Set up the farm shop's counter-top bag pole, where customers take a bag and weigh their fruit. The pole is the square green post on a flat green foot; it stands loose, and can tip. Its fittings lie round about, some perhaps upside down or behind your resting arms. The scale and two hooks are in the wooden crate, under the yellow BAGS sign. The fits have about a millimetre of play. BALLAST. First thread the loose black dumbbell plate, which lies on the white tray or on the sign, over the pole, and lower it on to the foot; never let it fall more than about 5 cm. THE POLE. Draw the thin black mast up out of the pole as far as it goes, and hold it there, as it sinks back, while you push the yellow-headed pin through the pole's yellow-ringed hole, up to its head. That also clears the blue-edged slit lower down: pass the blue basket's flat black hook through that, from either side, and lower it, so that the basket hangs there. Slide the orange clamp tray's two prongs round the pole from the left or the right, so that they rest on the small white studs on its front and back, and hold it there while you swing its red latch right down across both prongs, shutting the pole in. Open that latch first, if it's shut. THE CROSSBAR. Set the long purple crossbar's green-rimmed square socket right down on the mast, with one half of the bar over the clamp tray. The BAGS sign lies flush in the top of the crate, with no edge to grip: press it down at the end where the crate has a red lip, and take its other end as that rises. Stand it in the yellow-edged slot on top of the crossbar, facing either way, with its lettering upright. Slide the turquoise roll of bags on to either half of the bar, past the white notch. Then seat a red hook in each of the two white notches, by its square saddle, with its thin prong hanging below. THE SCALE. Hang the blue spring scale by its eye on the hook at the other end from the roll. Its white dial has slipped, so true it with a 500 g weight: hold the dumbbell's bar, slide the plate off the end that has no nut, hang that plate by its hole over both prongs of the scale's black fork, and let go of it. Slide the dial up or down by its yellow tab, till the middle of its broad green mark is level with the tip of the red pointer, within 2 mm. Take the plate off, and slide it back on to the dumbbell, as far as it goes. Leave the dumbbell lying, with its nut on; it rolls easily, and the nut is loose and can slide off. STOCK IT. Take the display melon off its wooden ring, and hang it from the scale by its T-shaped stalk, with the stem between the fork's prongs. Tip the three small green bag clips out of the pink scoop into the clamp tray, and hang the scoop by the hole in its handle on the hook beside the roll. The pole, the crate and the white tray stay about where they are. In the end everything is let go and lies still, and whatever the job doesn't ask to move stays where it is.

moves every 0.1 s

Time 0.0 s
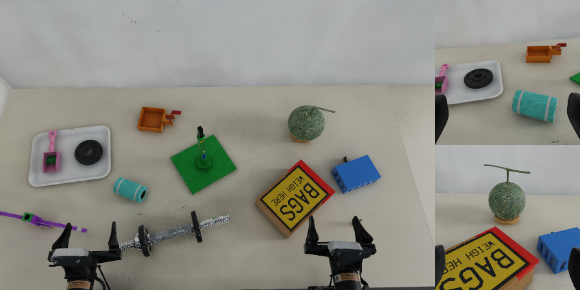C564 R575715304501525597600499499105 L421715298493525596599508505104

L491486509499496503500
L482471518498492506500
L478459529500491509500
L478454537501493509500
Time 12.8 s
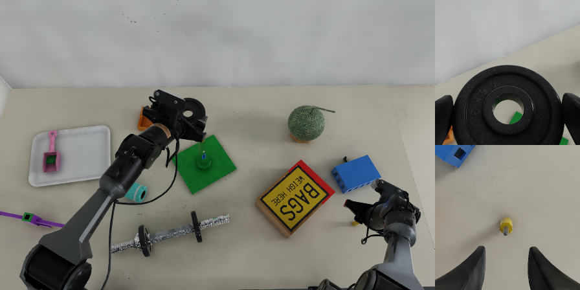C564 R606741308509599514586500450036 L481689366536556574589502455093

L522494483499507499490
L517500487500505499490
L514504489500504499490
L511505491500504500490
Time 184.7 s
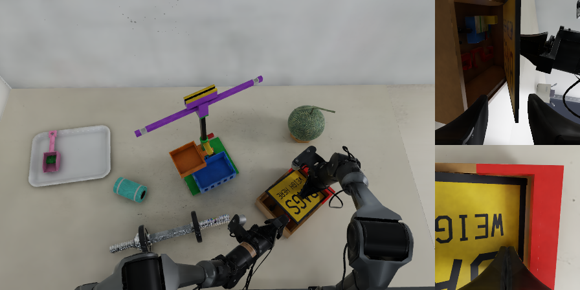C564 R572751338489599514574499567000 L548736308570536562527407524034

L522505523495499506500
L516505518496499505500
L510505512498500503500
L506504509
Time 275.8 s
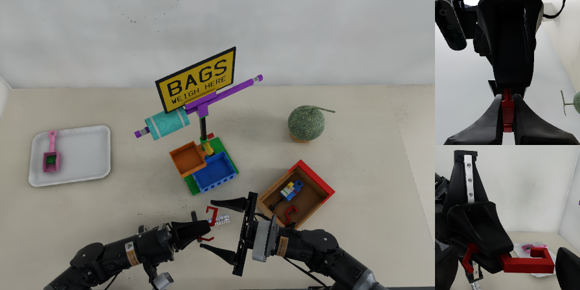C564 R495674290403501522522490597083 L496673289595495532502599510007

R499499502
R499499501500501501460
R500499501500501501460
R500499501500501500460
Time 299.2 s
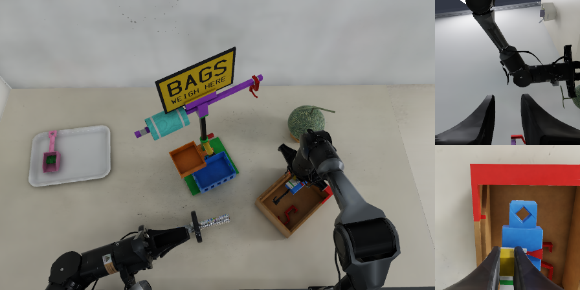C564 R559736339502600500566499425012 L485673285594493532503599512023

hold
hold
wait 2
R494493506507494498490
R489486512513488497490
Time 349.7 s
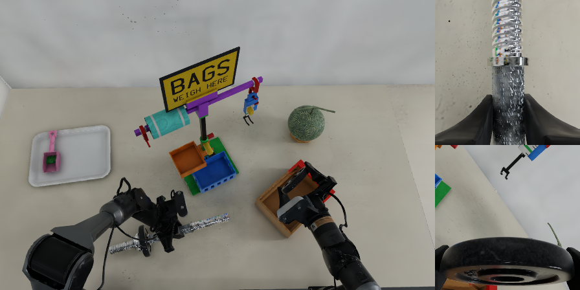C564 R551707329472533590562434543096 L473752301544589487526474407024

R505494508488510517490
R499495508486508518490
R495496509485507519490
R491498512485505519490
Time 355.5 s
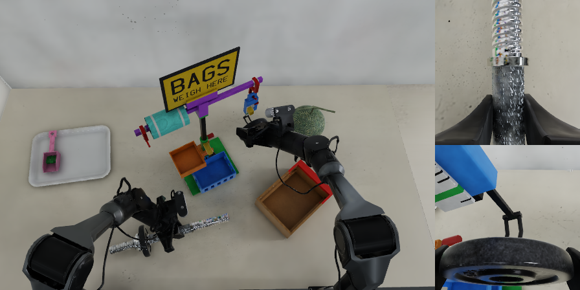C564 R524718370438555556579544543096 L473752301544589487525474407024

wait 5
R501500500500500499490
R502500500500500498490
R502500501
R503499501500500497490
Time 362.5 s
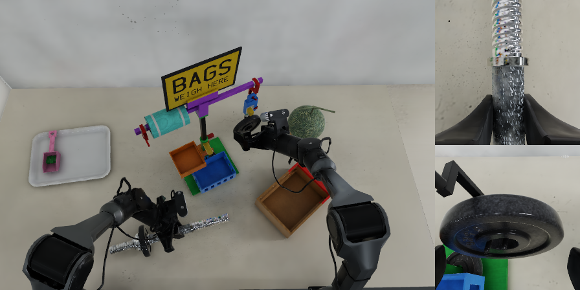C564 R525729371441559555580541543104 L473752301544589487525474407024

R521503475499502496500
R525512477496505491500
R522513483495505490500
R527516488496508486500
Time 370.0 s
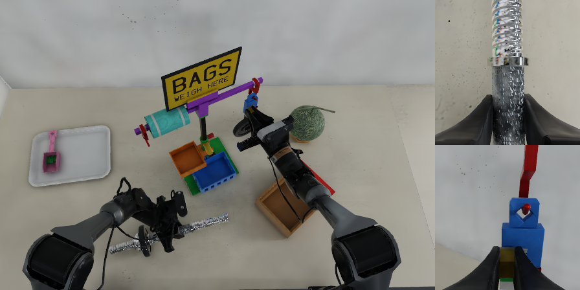C564 R521694371449500586586500551012 L473752301544589487525474407024

R500499500
R499497499
R500496500
R500495500
R500494500
R501493499
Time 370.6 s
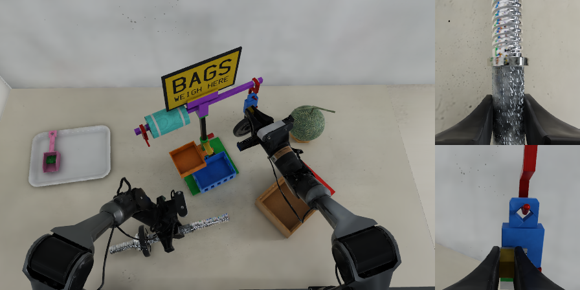C564 R521694371449501586586500551012 L473752301544589487525474407024

R501491499
R500490499
R500490500
R500491500
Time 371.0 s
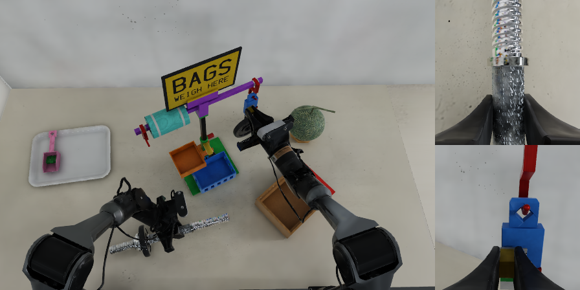C564 R521694371449502586586501551012 L473752301544589487525474407024

R500491499
R500491499
R500491499
R500491499
R500492500
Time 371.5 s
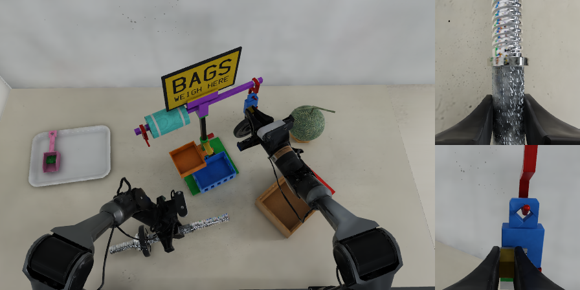C564 R521694371449502586586500551012 L473752301544589487525474407024

R500492500
R500493500
R500495500
R500497500
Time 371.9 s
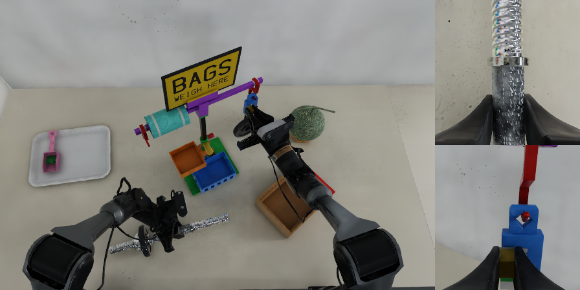C564 R521693371449501586586500551012 L473752301544589487525474407024

R500497500
R500498500
hold
hold
hold
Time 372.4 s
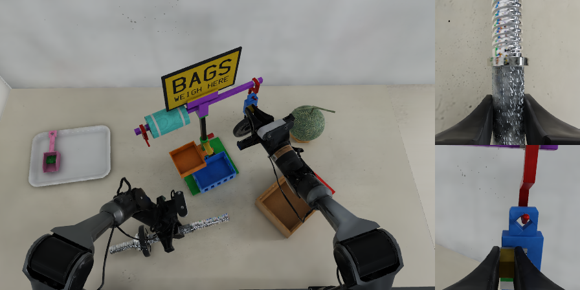C564 R521692371449501586586500551012 L473752301544589487525474407024

hold
hold
R501500500500500500526
R500500500500500500526
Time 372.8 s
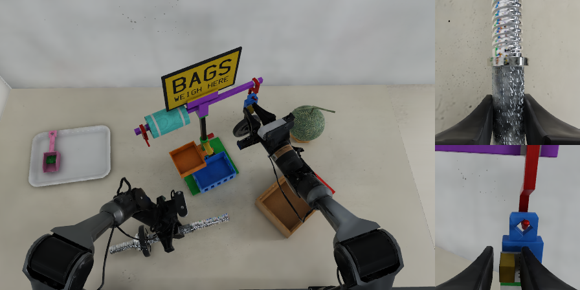C564 R521690371449498586586500551030 L473752301544589487525474407024

R501503500499501500514
R501509501497501499500
R501510500497501499500
R501509500497501499500
R501509500497501499500
R500508500
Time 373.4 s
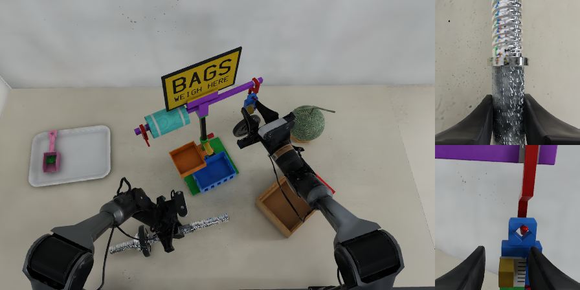C564 R521690371449498586586501551037 L473752301544589487525474407024

R500507500
R500504500
R500502500
hold
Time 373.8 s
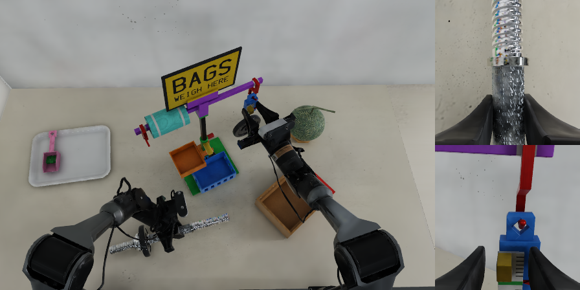C564 R522691371450500587587500550037 L473752301544589487525474407024

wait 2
R506502490
R513502481
R516502472499500500500
R517497470499500501500
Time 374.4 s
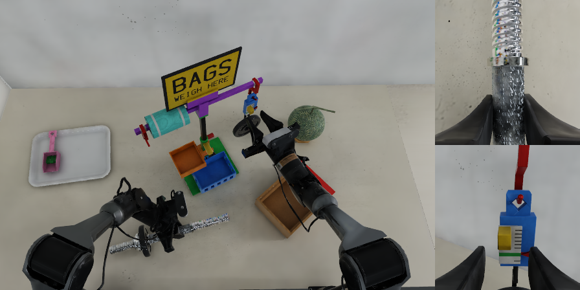C564 R525695365451504587587501549037 L473752301544589487525474407024

R507502476494503499500
R499509484487506498500
R495513490482508497500
R496513491479509497500
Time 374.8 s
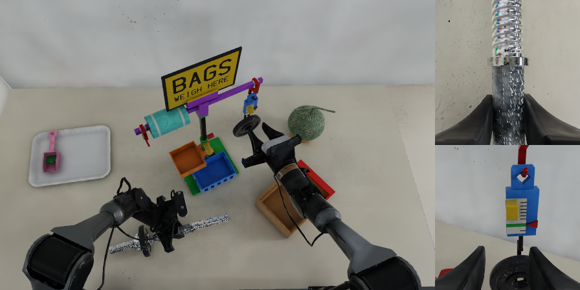C564 R526699359457519588590505543037 L473752301544589487525474407024

R497507492479507497540
R497502491479505498540
R498503493478501499540
R500506495478498500532
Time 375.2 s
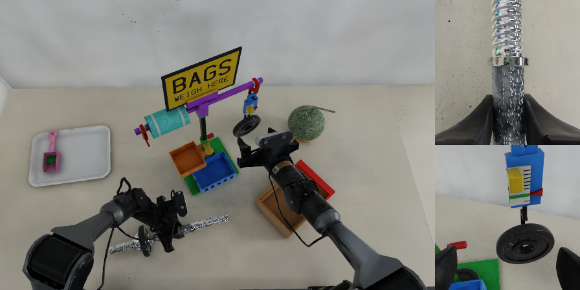C564 R525703356462544582592511537091 L473752301544589487525474407024

R503511499481498500519
R503510504487494502506
R502518509487491504500
R501526516488488507500
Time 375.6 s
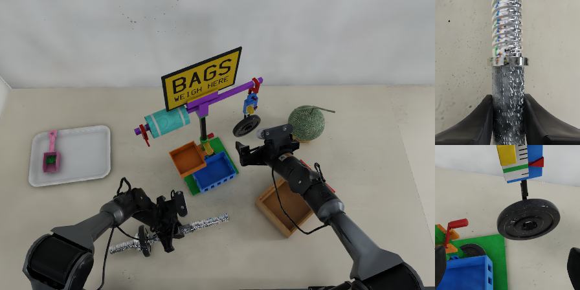C564 R526709356458558570590519539103 L473752301544589487525474407024

R501529519489488510500
R502527518492489510500
R501522517494492509500
R500516515497494507500
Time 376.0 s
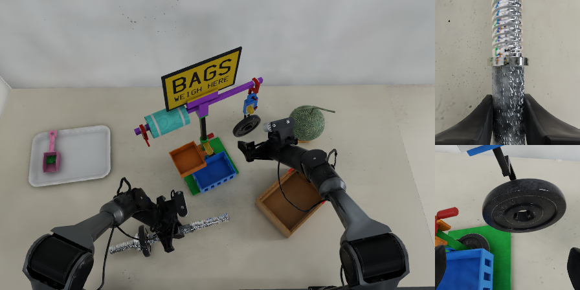C564 R527720361446561558584533544103 L473752301544589487525474407024

R499510513498496507500
R500507512499497506500
R500505511499497505500
R500503509500498504500
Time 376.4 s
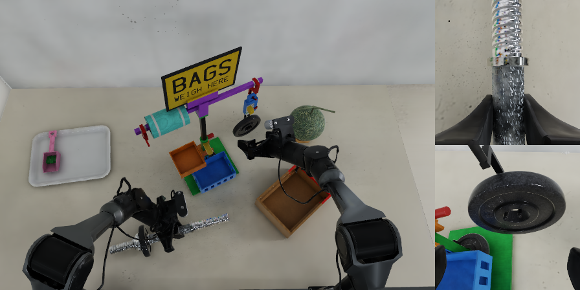C564 R527725364441560554581538545103 L473752301544589487525474407024

R500502508500498504500
R500501508500498504500
R500501508500498504500
R500501507500498503500
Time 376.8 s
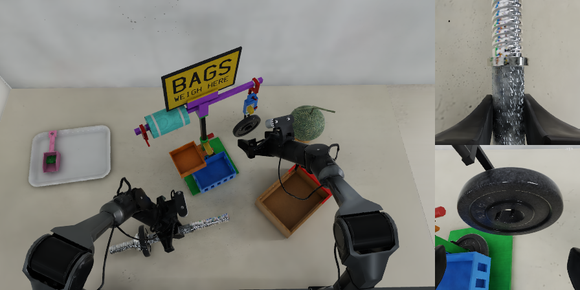C564 R526727366438559552579542546103 L473752301544589487525474407024

R500498505
R500496504
R501494504
R501494503
R501495503
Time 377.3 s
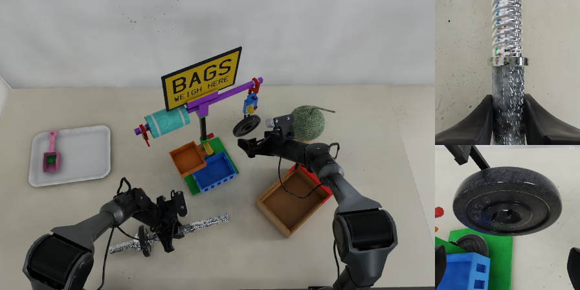C564 R527728366438559552578542546103 L473752301544589487525474407024

R500495503
R500496502
R500498501
hold
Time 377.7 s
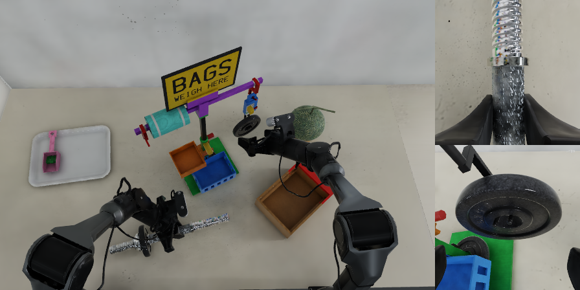C564 R526727367437558552577543547103 L473752301544589487525474407024

hold
hold
R495499508501500501500
R489498516
R485498522502501501500
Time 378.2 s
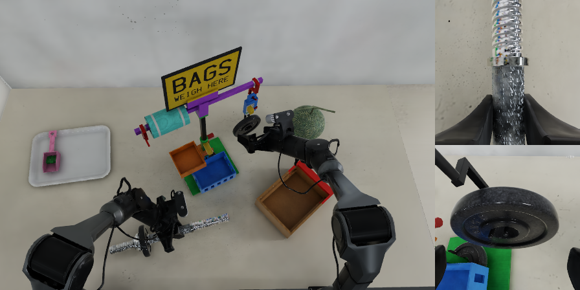C564 R525726371436557553577543547103 L473752301544589487525474407024

R484498523
R488500517
R493500512
R496501507
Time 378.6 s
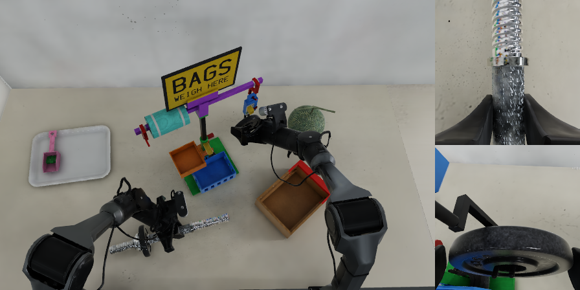C564 R521726376436555553576543548103 L473752301544589487525474407024

R496502506
R497502504
R499502502
R499502501
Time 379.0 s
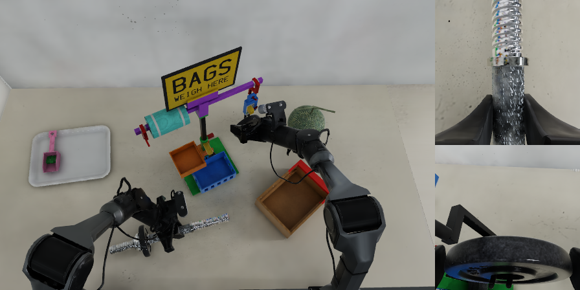C564 R521726377436555553577543547103 L473752301544589487525474407024

R499502500
R499501500500501499460
R499501500500501499460
R499501500500501500460
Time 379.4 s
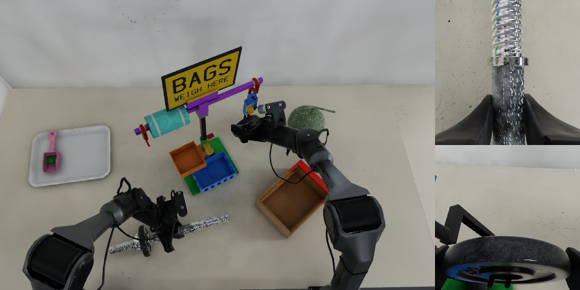C564 R521726377437556554577543547096 L473752301544589487525474407024

R500501500500500500460
R500501499500500500460
R501494500
R502488500
R502482500499499500490
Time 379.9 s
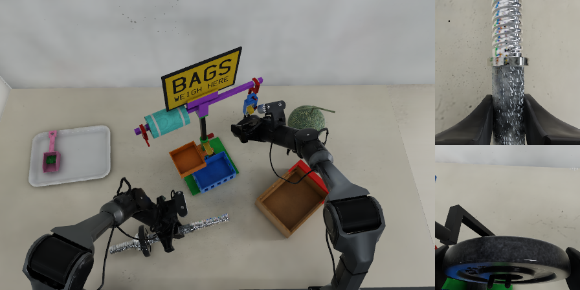C564 R521726377437557553578543547096 L473752301544589487525474407024

R501477500
R500474499500497500490
R500472499
R500475500
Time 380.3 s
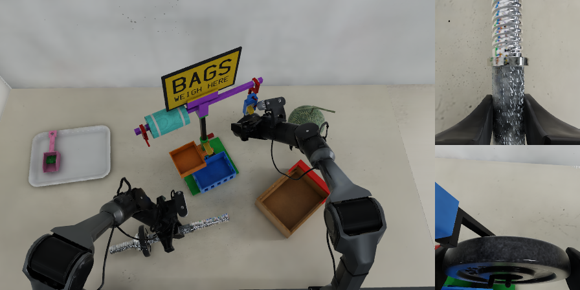C564 R521723377437560550578543547096 L473752301544589487525474407024

R500478501
R500479502503499502490
R500479502503499502490
R500481502503500502490
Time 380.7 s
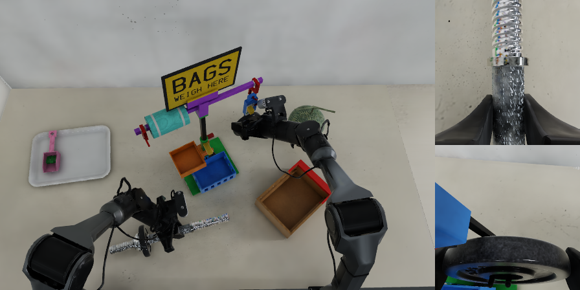C564 R521721377436560549577543547096 L473752301544589487525474407024

R500486502503500502490
R500489502
R500493502
R500495501
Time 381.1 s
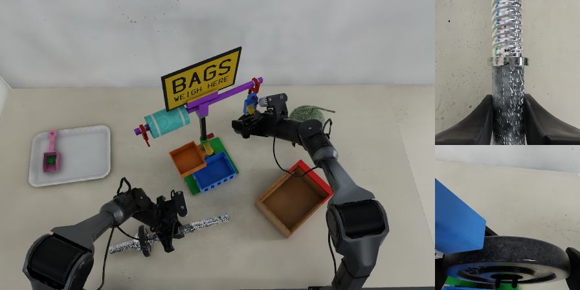C564 R521719377436558550576543548096 L473752301544589487525474407024

R499497501
hold
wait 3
R501500499500501499490
R503500499501502499490
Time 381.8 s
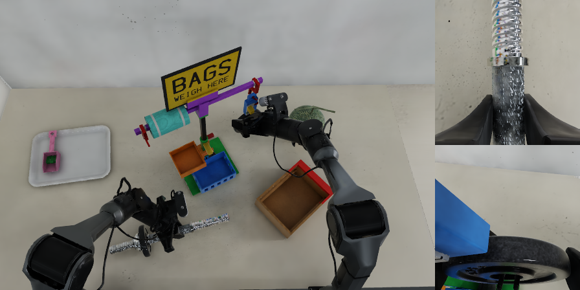C564 R521718377436557551576543549096 L473752301544589487525474407024

R504500496
R506502492
R507504489
R509504489
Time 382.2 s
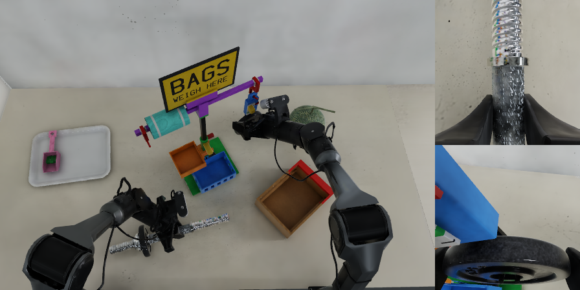C564 R521717374435557551576542549096 L473752301544589487525474407024

R510504488
R511503488
R509504490
R508504492
